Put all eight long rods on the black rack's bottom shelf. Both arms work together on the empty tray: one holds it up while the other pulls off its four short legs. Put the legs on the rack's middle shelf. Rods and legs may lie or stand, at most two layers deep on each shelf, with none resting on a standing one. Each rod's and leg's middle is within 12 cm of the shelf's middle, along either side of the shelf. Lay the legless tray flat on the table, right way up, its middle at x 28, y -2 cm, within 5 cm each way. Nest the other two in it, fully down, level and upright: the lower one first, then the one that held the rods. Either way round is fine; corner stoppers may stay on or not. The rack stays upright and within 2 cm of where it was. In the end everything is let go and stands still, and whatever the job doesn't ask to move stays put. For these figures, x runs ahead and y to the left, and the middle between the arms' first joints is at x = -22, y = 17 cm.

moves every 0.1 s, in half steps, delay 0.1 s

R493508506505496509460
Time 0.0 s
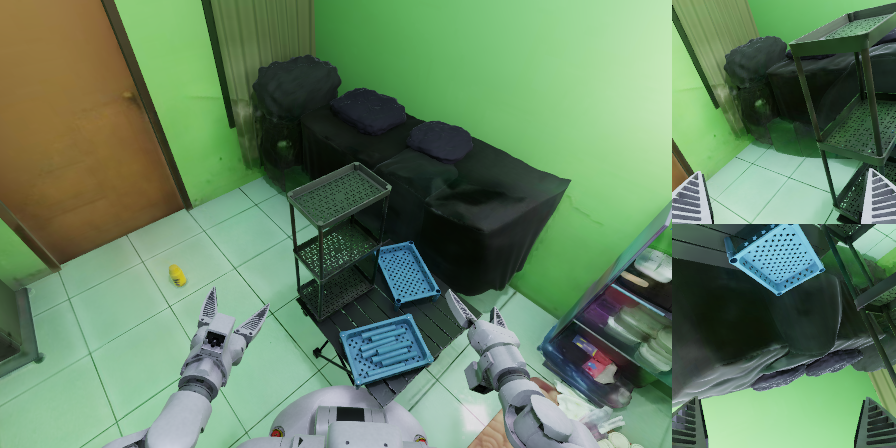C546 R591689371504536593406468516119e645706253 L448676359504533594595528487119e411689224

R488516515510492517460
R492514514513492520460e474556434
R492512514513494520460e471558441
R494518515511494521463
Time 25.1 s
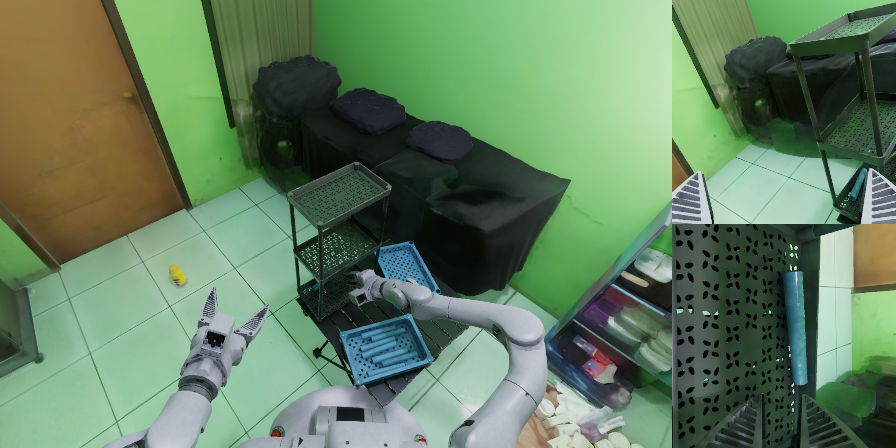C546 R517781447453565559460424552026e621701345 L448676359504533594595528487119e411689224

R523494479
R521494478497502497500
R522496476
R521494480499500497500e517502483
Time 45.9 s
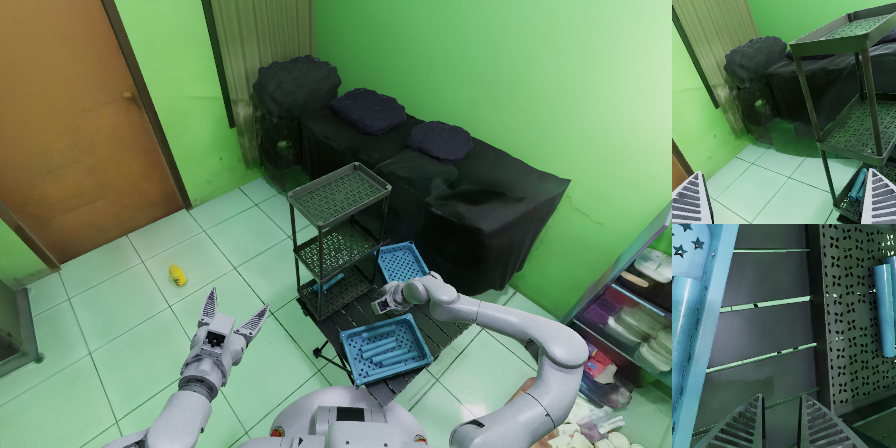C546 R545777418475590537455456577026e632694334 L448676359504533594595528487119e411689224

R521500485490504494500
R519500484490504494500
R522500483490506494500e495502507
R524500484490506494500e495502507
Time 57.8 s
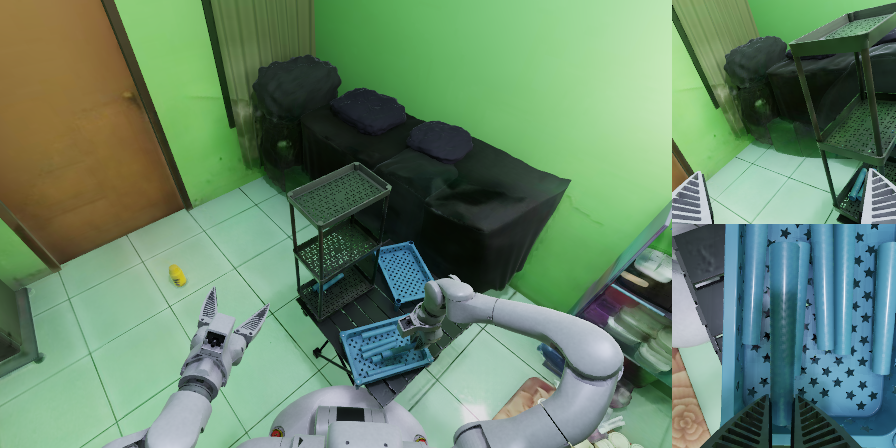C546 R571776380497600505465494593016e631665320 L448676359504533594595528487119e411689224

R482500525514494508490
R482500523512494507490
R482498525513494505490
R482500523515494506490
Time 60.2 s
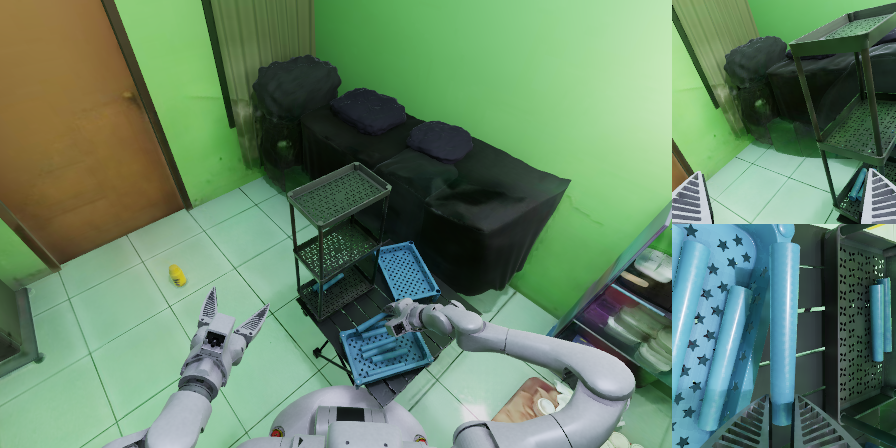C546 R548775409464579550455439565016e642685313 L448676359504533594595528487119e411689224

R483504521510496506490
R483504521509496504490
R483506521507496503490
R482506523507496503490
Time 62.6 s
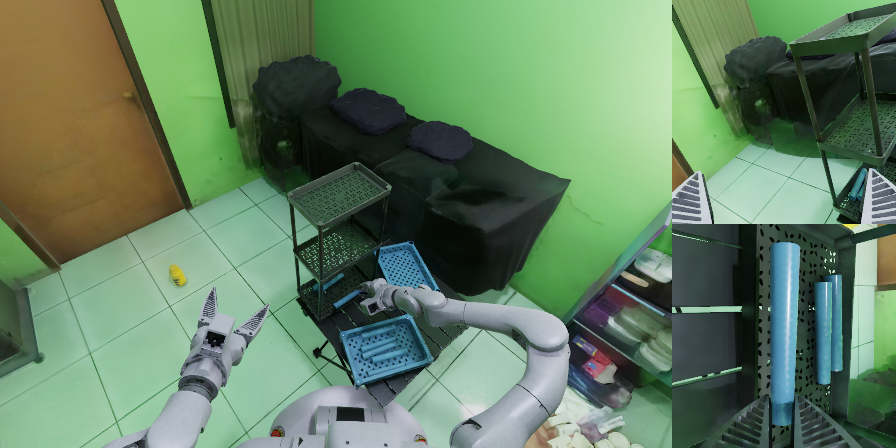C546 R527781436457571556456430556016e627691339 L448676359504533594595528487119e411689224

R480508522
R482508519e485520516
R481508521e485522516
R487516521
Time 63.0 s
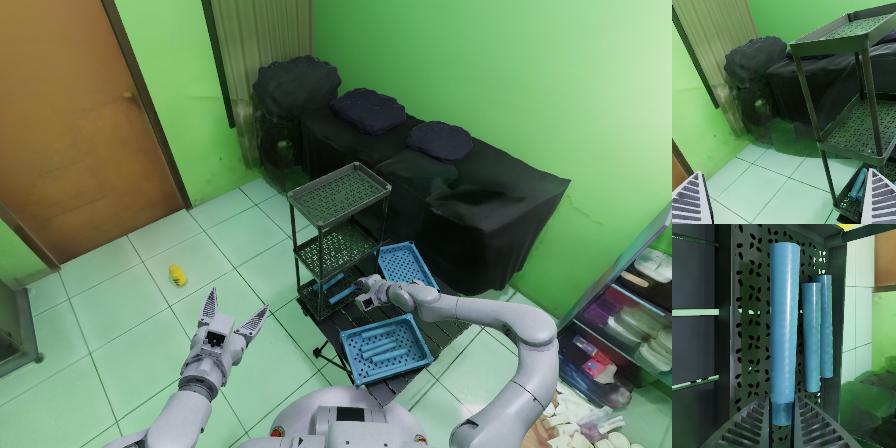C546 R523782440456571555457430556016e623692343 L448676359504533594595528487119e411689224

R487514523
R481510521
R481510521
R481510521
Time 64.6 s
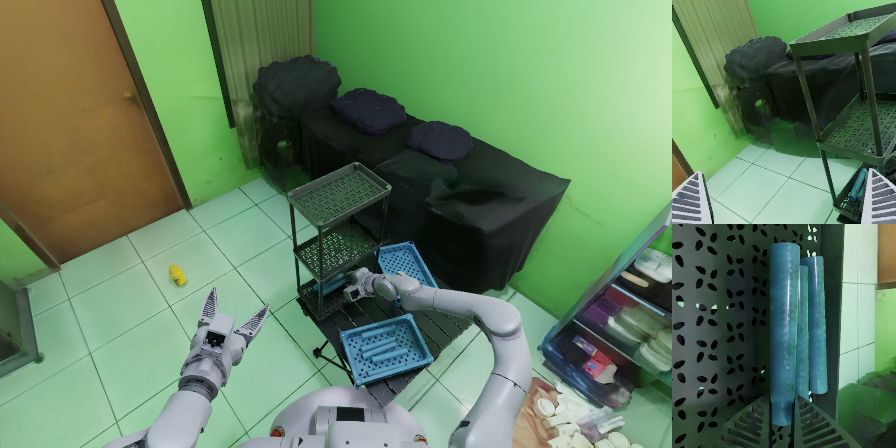C546 R514790453457572555456430557016e612701352 L448676359504533594595528487119e411689224

R497500503502500501514
R499498504502500501513
R499500502502500501511
hold
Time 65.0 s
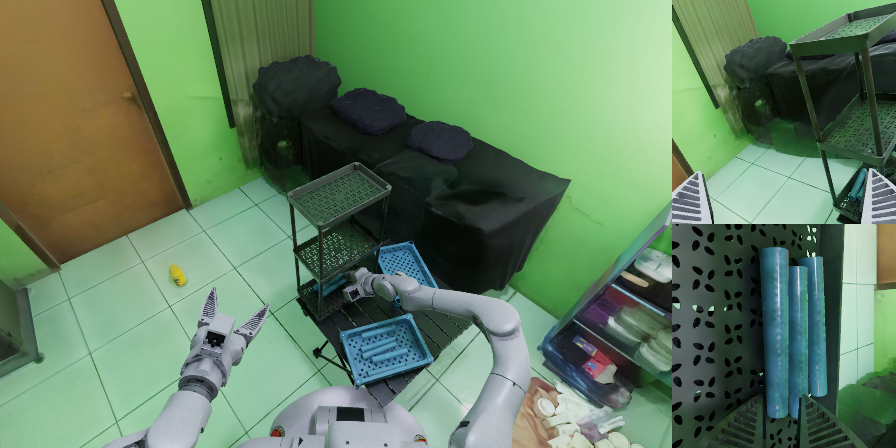C546 R513790453457571555457430557026e611702352 L448676359504533594595528487119e411689224

R503488499
R505476498
R508464501
R509472506
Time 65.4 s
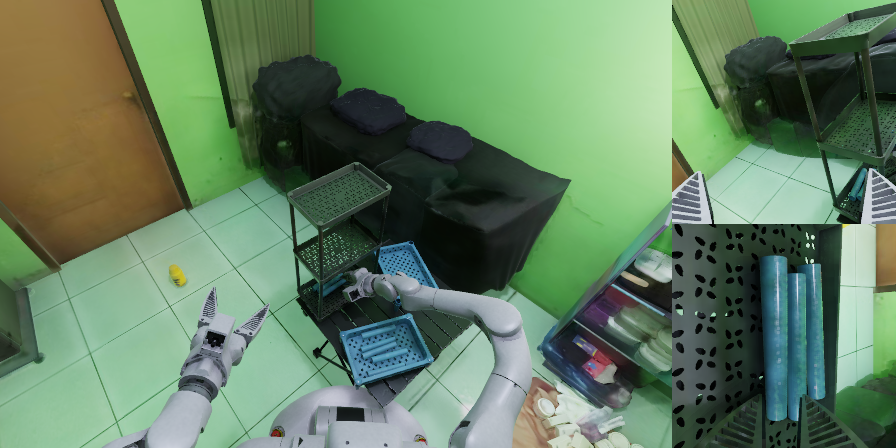C546 R513788452456571555457430556026e612701352 L448676359504533594595528487119e411689224

R506486507
R505494504
R505494504
R505494504
R505494504
R505494504
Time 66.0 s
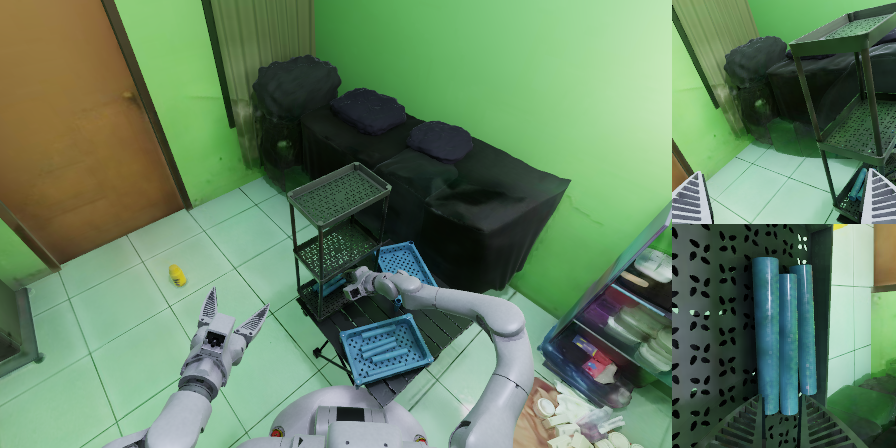C546 R513786452456571555457430556026e613700351 L448676359504533594595528487119e411689224

R503496503
R503498503
R503498503
R503498503
hold
R507494492
R516490482
R521490480
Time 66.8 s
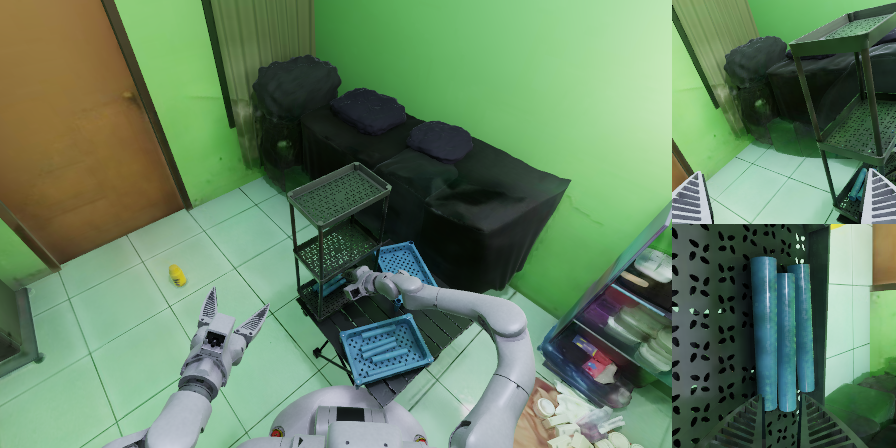C546 R514785451456571556457429556026e614699351 L448676359504533594595528487119e411689224

R523492481
R521490480
R523490481
R522490483
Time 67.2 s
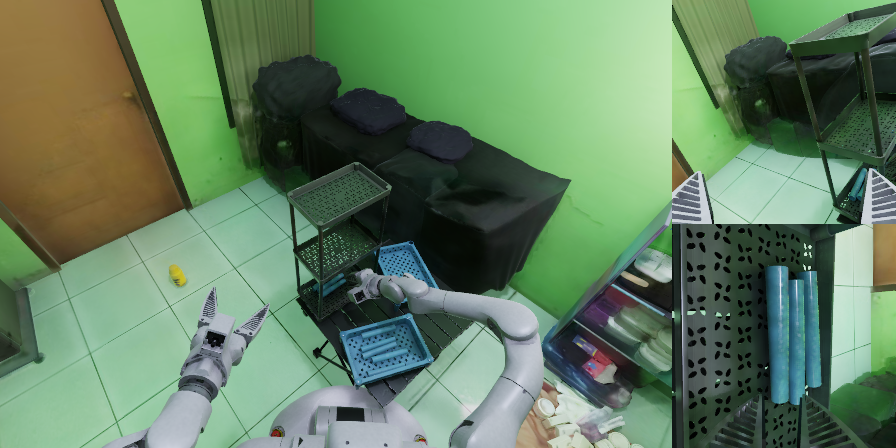C546 R518783446456571555457430556026e619697347 L448676359504533594595528487119e411689224

R522488483
R521488480
R523490481
R523490481e523506481
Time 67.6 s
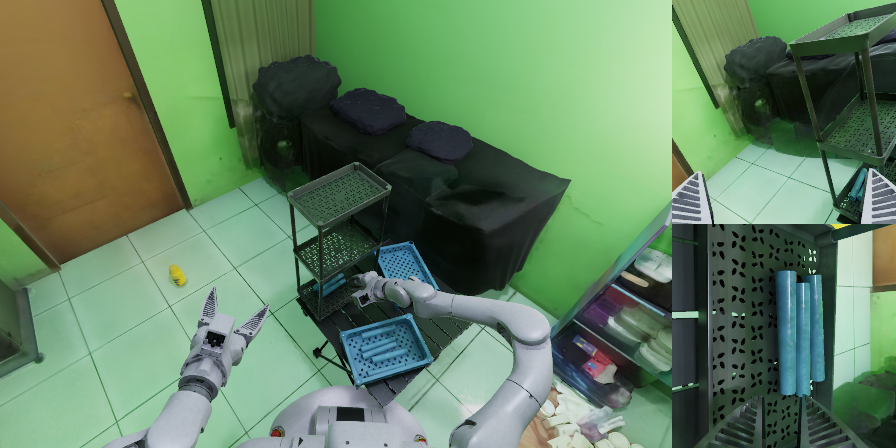C546 R521781442456571555457429556026e622695344 L448676359504533594595528487119e411689224

R522492483e521508480
R519494479499500497500
R520496476
R521492478499502497500
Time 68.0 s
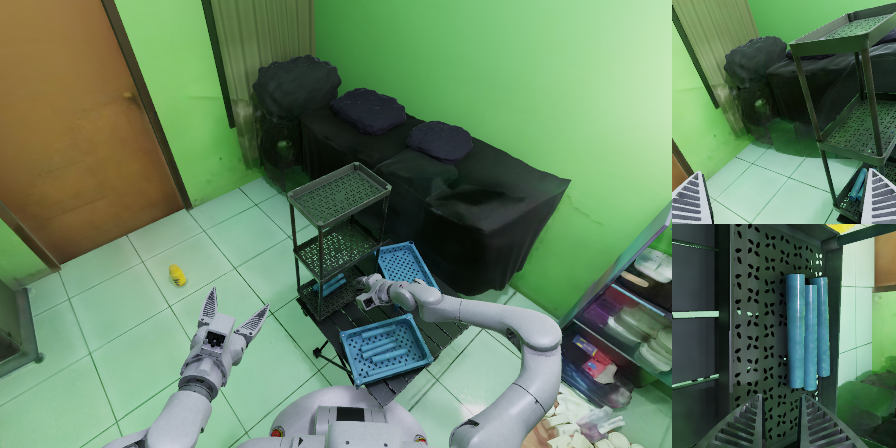C546 R524779438457571555456430556026e626695341 L448676359504533594595528487119e411689224

R523494479
R521494478496502499500
R521494480
R519494479497502497500e516506482
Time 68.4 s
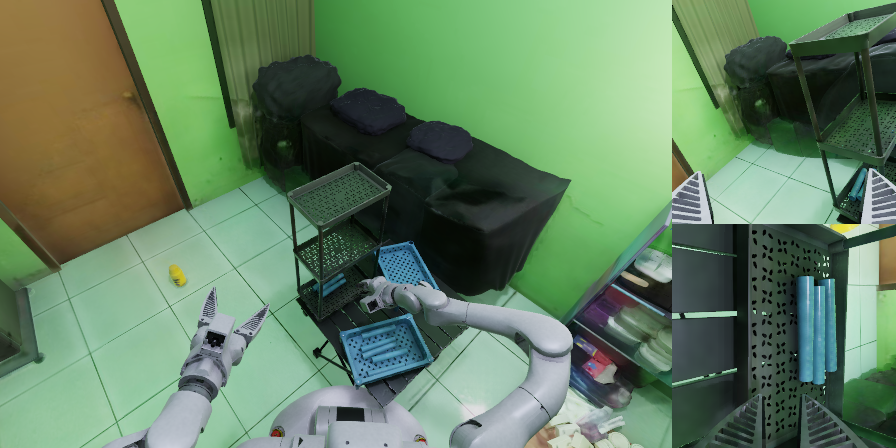C546 R528777433458573554456431558026e630694337 L448676359504533594595528487119e411689224

R520498476495502496500e515506484
R520500476494502498500
R520502476493504497500
R520502476491506494500
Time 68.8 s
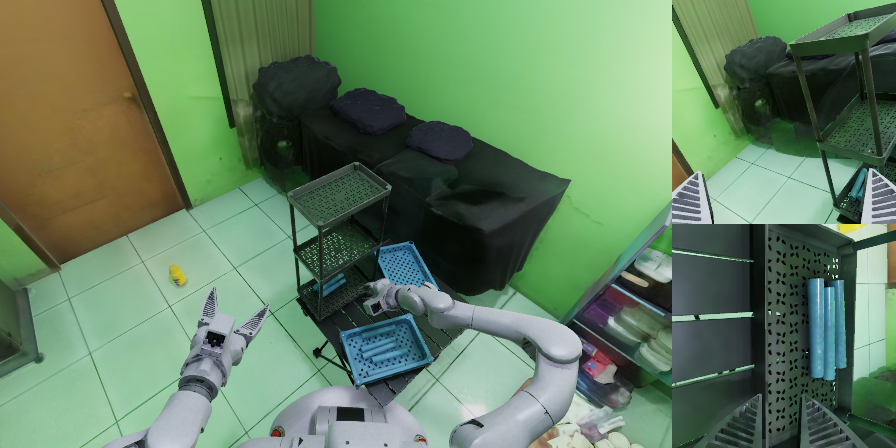C546 R532776428461576552456435562026e632694334 L448676359504533594595528487119e411689224

R520502476491504494500
R520500476491504494500
R520502478491504494500
R518502477491504494500
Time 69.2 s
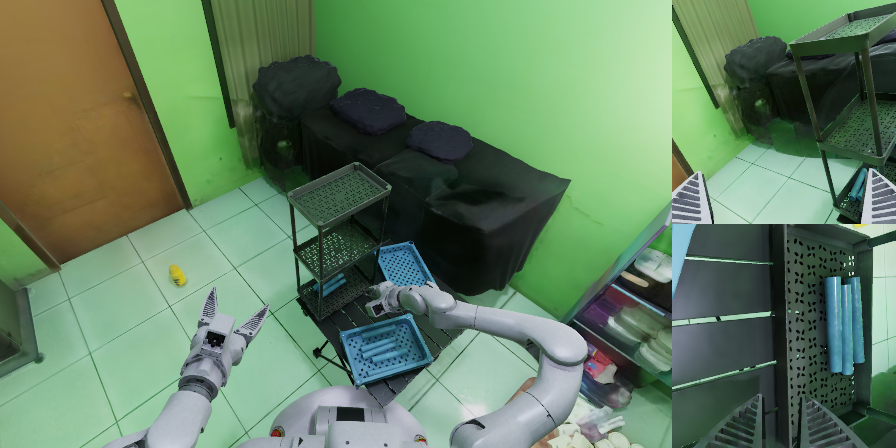C546 R535776423465580548455440567026e632692333 L448676359504533594595528487119e411689224

R518502475491506496500e505504493
R520502476491506496500e505504493
R519506473491504496500
R517506472491504494500
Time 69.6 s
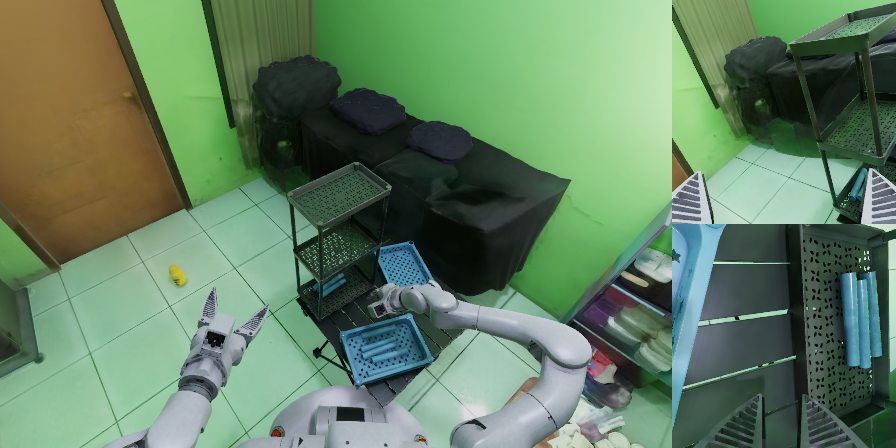C546 R539777418469584544456446572026e633691332 L448676359504533594595528487119e411689224

R518502475491506494500
R518502477491504494500
R518500477491504494500
R518500477491504494500
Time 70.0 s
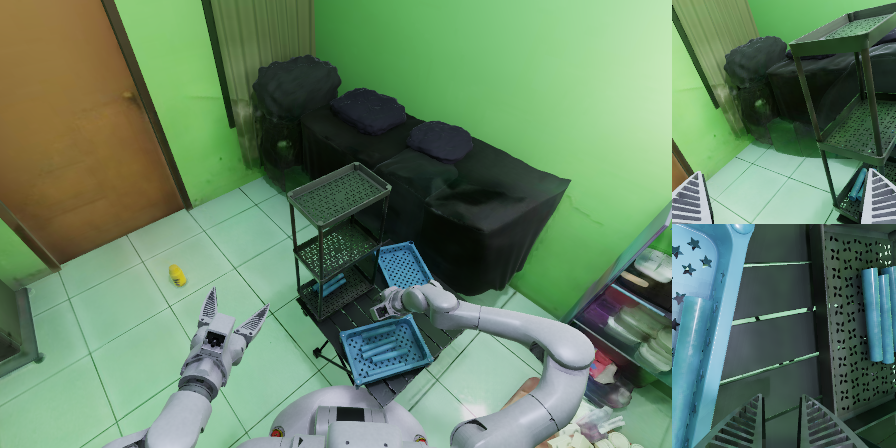C546 R542777414473587540457452576026e633690332 L448676359504533594595528487119e411689224

R518500477491504494500
R516500476491504494500e501504498
R517500474491504494500e502504501
R519506473491504496500
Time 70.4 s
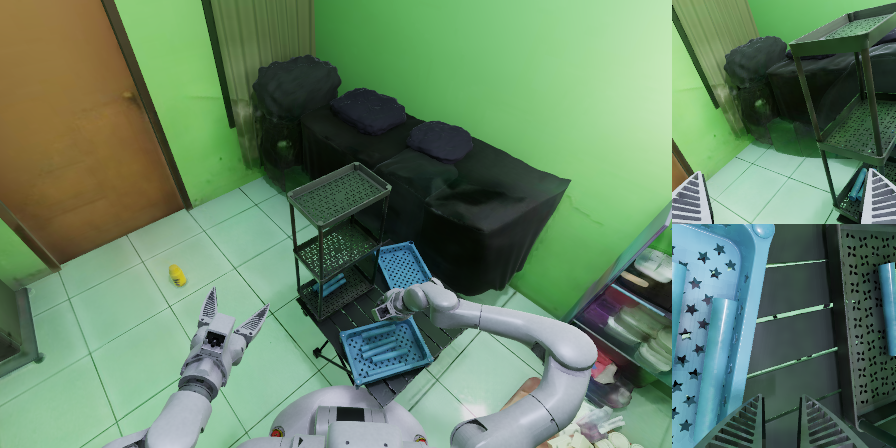C546 R545776409477591536457458580026e633689332 L448676359504533594595528487119e411689224

R518504475491504496500
R518500477491506496500
R518500477491506494500
R518500477491504494500
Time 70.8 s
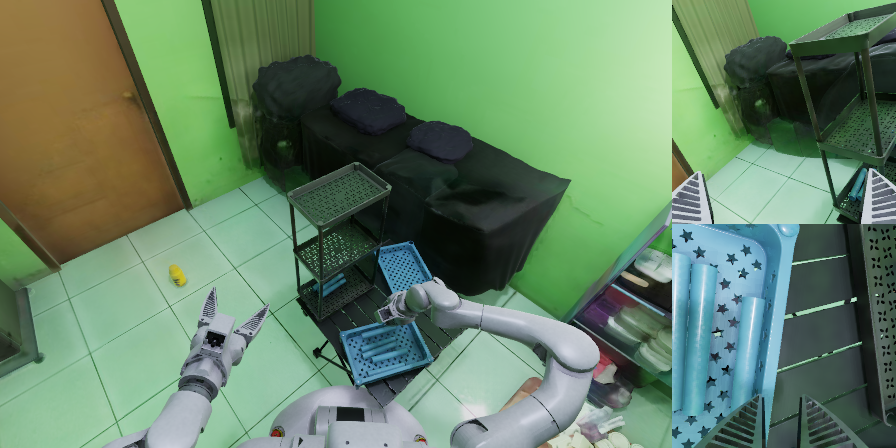C546 R549777404481594530459465584026e633688331 L448676359504533594595528487119e411689224

R516500476491504494500
R518500477491504494500
R518500477491504494500
R518500477491504494500
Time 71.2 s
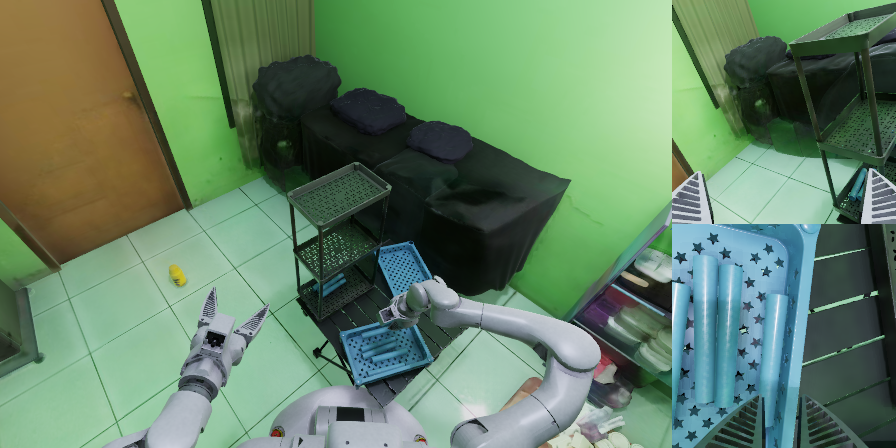C546 R552777399485596525461472587026e632687331 L448676359504533594595528487119e411689224

R518502477491504494500e499502502
R518504477491506494500e499500502
R518504477491506496500
R519504473489504496500
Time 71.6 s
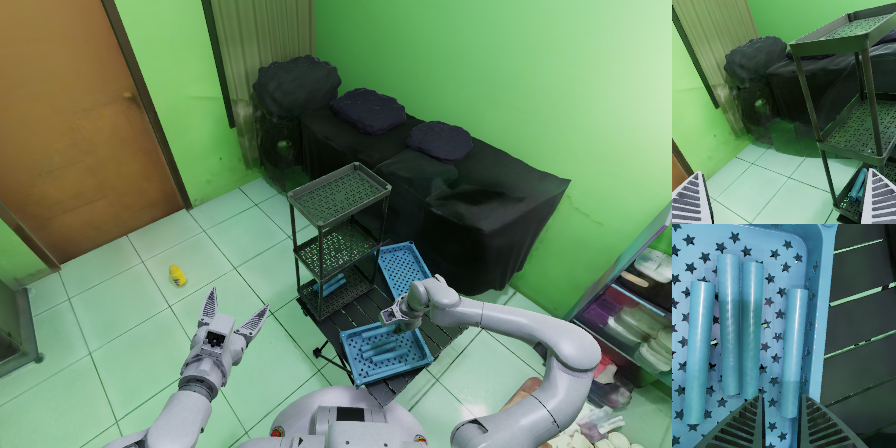C546 R556777394489598518463479591026e632686332 L448676359504533594595528487119e411689224

R520502476491504494500
R520502478491504494500
R518504477491504494500
R512504485494504498500
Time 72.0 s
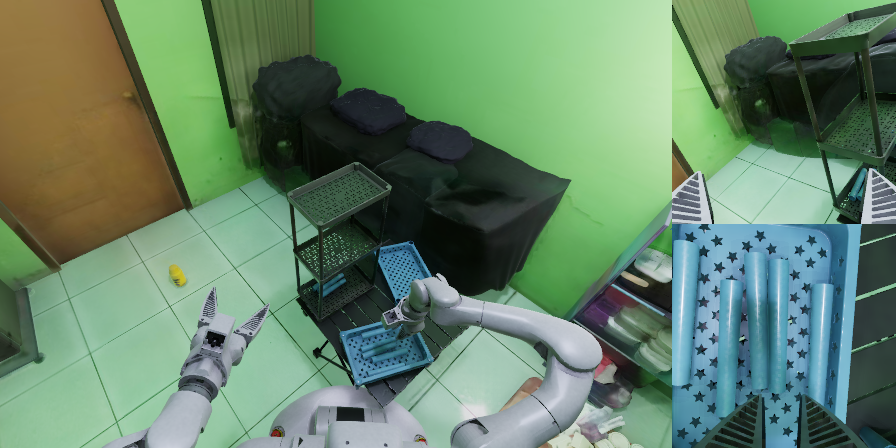C546 R559777389493599513465486593026e632684332 L448676359504533594595528487119e411689224

R511502487494504498500e494478498
R513502484493504495500e494474498
R509494493
R511500489497502497500
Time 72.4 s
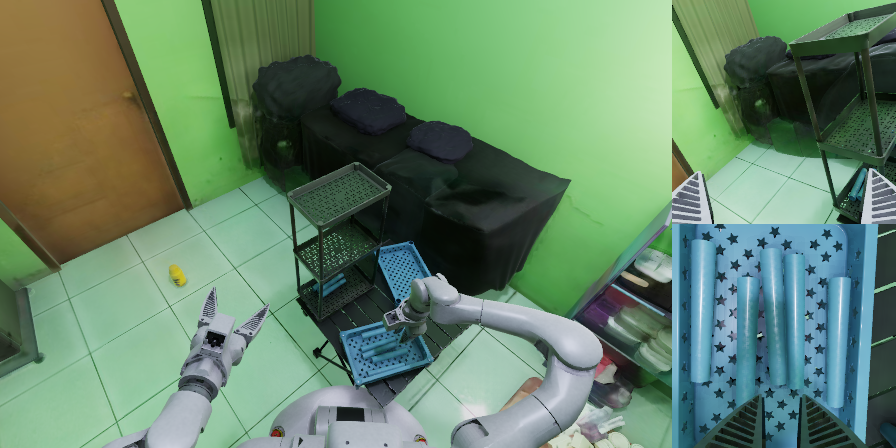C546 R561777387495599509467489594026e631682331 L448676359504533594595528487119e411689224

R512502485494502498500
R511502487494502498500e494480498
R508502490494502498500e493474497
R503496499
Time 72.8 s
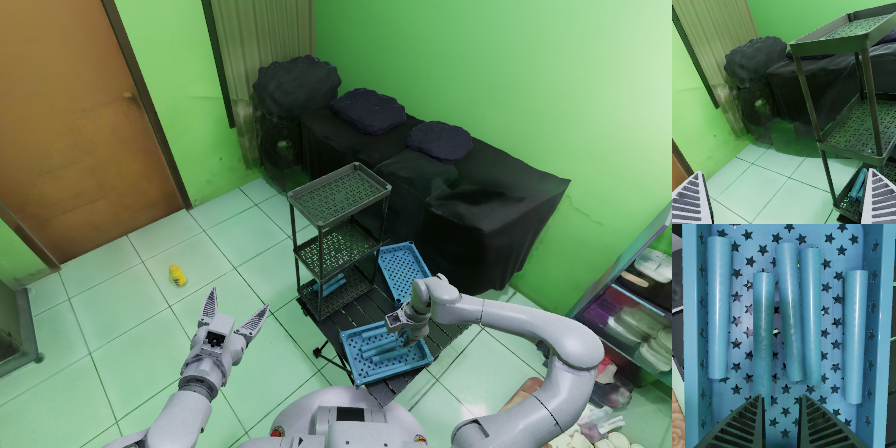C546 R563777383497600505469494595026e631680331 L448676359504533594595528487119e411689224

R503498497499500497500
R505502493
R507502492496502499500
R508502490e495480496
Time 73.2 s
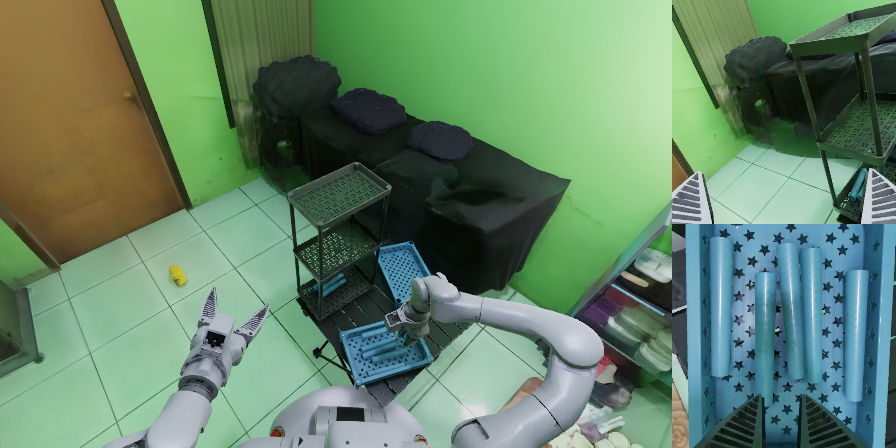C546 R564777382498600504469495595026e630677331 L448676359504533594595528487119e411689224

R507502492e493476497
R504496501501498498500
R503498499499500497500
R505502493
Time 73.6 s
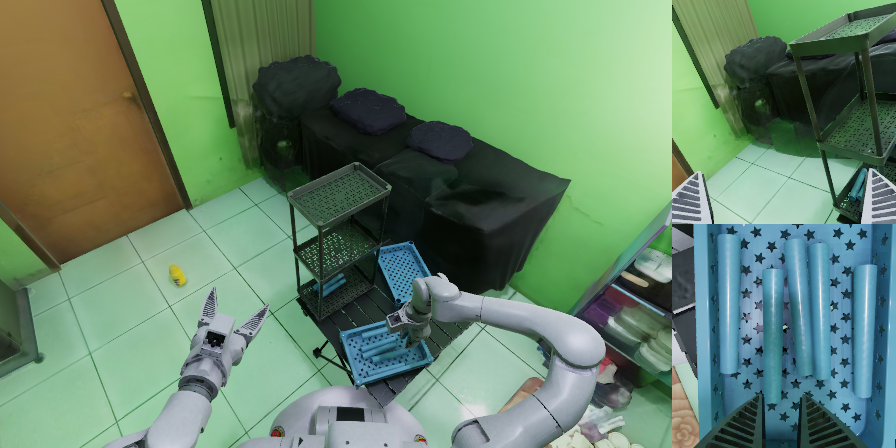C546 R565777381499600503470497595026e629674330 L448676359504533594595528487119e411689224

R507502494496502499500
R507502492e494484500
R507504492496502499500e492480499
R503498499
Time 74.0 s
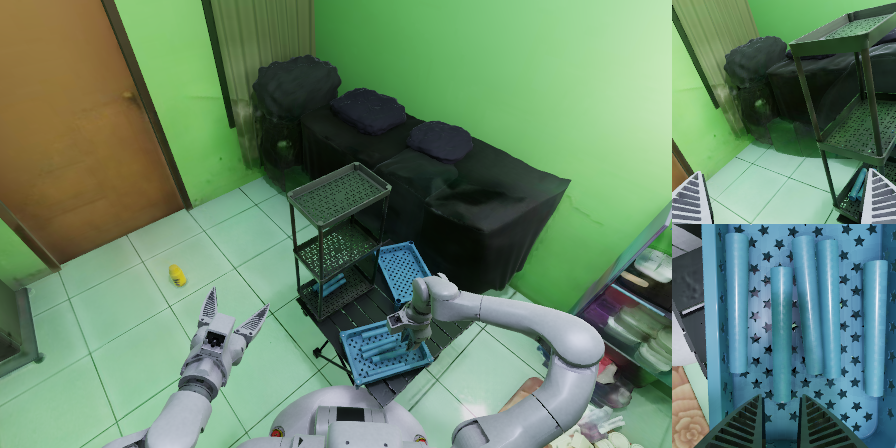C546 R566777379499600501471499596026e629673330 L448676359504533594595528487119e411689224

hold
hold
hold
hold
hold
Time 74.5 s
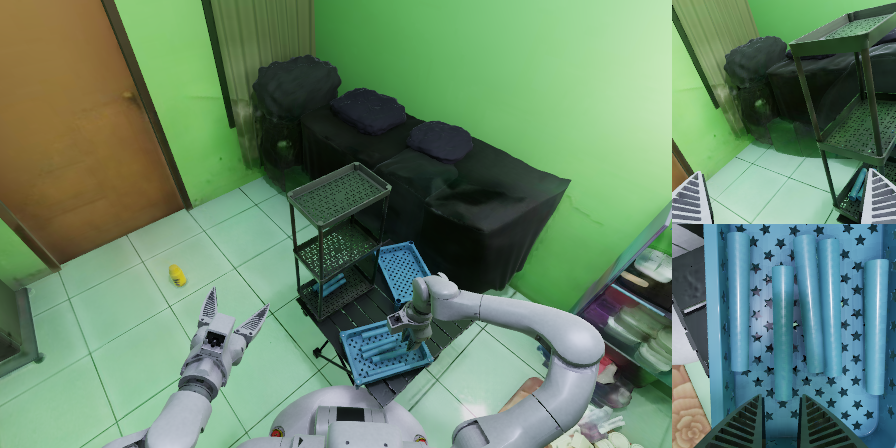C546 R566777379500600501471499596026e628672330 L448676359504533594595528487119e411689224

hold
R501512503
R501522503500498500500
R501530498
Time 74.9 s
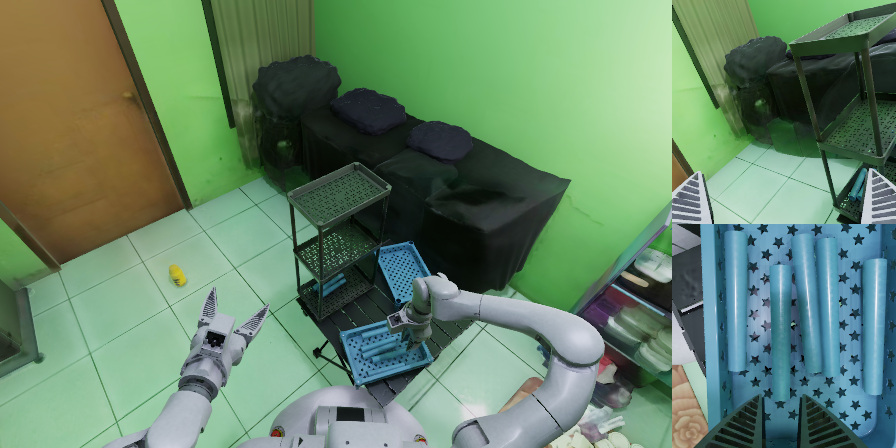C546 R566779380499600501471499596026e628672330 L448676359504533594595528487119e411689224

R503534499
R503536499
R501536496
R501536496
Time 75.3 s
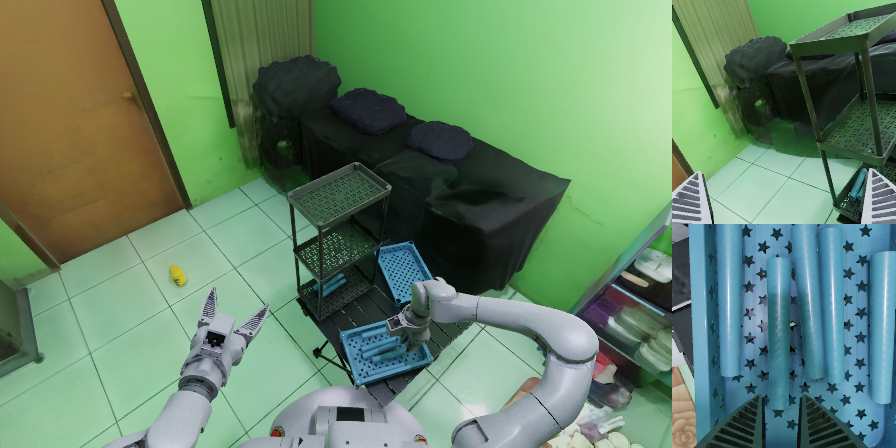C546 R566784380499600501470499595026e628675331 L448676359504533594595528487119e411689224

R502528494
R504526495
R505530498
R505522498
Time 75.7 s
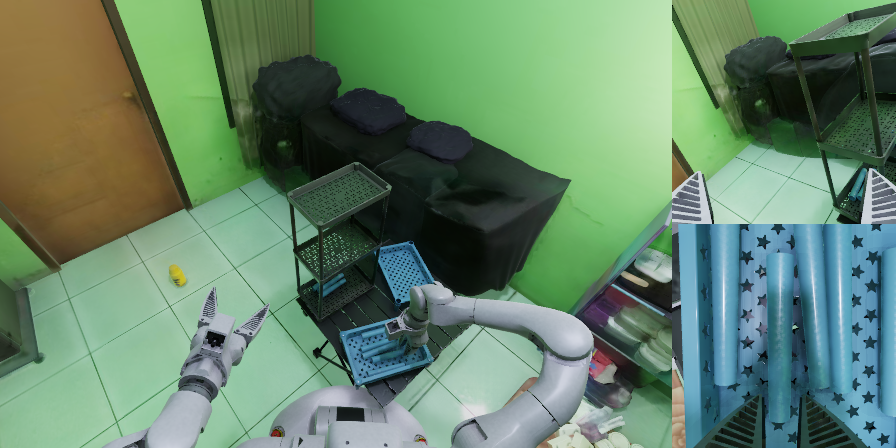C546 R566789380499600501470499595026e628676333 L448676359504533594595528487119e411689224

R505510498
R504504500499500497482
R504504500499500497482
R504504500501500498493
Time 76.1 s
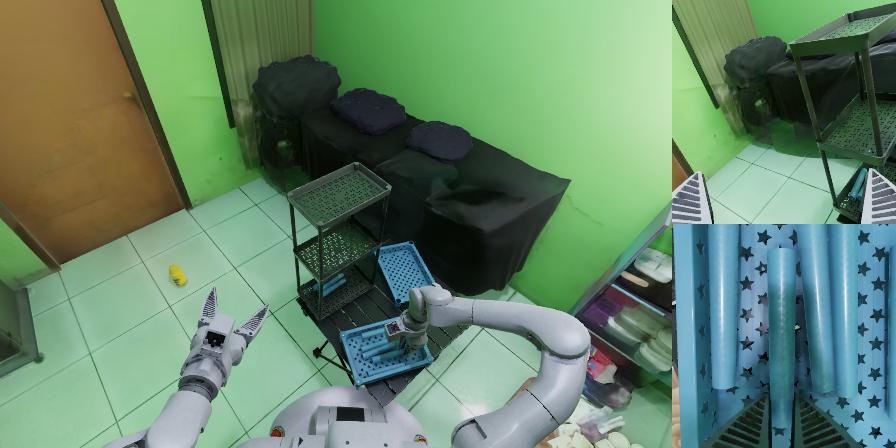C546 R566790380499600500470499595015e628677333 L448676359504533594595528487119e411689224

R503504499500500500494
R503492499500500500494
R503480499500500500494
R502474501
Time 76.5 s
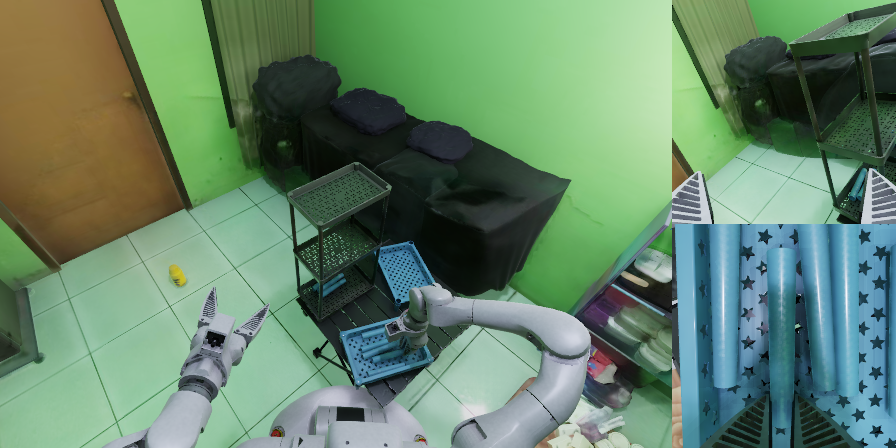C546 R566789380499600500470500595015e628677333 L448676359504533594595528487119e411689224

R500470500
R497468501
R497466501
R497466501
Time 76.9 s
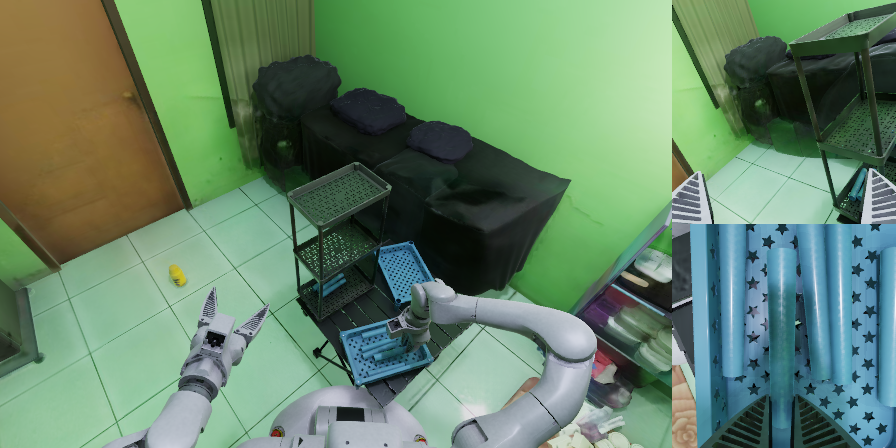C546 R567783380500600500470500595015e628674331 L448676359504533594595528487119e411689224

R497466503
R497466503
R497466503
R497474503
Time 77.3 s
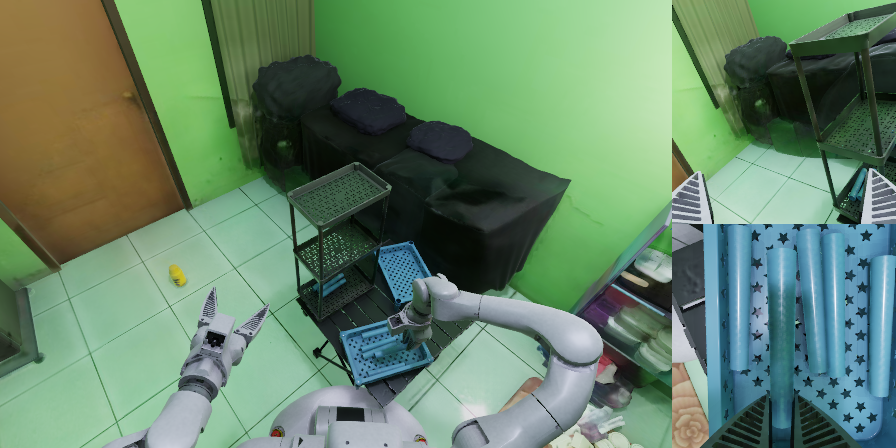C546 R567777380500600500470500595015e629672330 L448676359504533594595528487119e411689224

R497486501
R497494501e496490500
R498498499e495492502
hold
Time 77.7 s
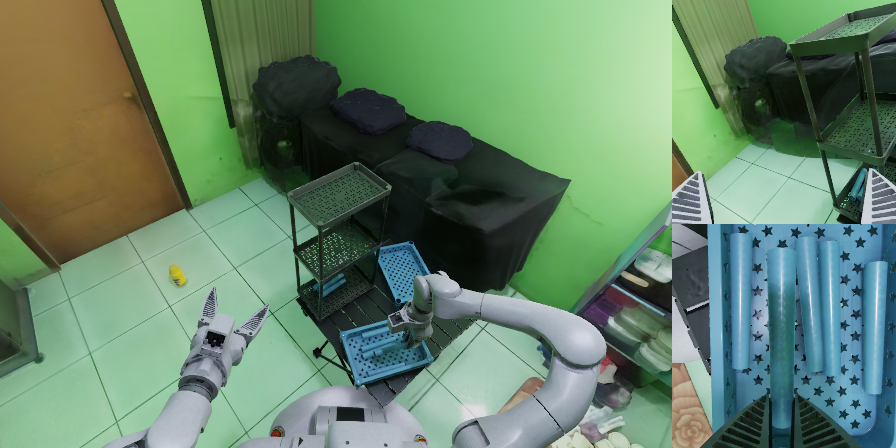C546 R566776380499600500470499595015e628670329 L448676359504533594595528487119e411689224

hold
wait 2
R492500510504498501490
R484500519509494504490
R480500524511492504490
